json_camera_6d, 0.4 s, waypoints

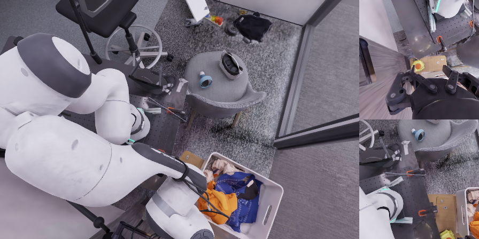R -37 295 775, -26 2 97, 62 -76 18, 88. Camera 1094, 0 -25 -97
{"arm": {"position": [-0.037, 0.295, 0.775], "rotation": [-0.743, -0.644, -0.183, 0.619, -0.765, 0.180], "gripper": 0.088}}

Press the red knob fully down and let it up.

{"arm": {"position": [-0.042, 0.283, 0.776], "rotation": [-0.729, -0.655, -0.199, 0.626, -0.755, 0.196], "gripper": 0.088}}
